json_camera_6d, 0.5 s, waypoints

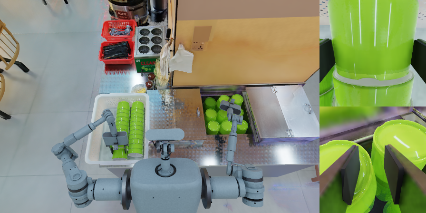R 591 -47 1587, 34 -40 85, 92 34 -21, 28. L -287 316 1351, 4 78 63, -100 4 0, 87. Camera 1427, -2 -48 -88
{"right": {"position": [0.591, -0.047, 1.587], "rotation": [0.202, -0.850, -0.487, 0.917, 0.339, -0.210], "gripper": 0.028}, "left": {"position": [-0.287, 0.316, 1.351], "rotation": [0.026, 0.628, -0.778, -0.999, 0.044, 0.003], "gripper": 0.087}}

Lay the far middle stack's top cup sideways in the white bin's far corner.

{"right": {"position": [0.591, -0.044, 1.589], "rotation": [0.202, -0.852, -0.482, 0.917, 0.337, -0.212], "gripper": 0.028}, "left": {"position": [-0.287, 0.312, 1.356], "rotation": [0.034, 0.654, -0.755, -0.999, 0.052, 0.000], "gripper": 0.060}}
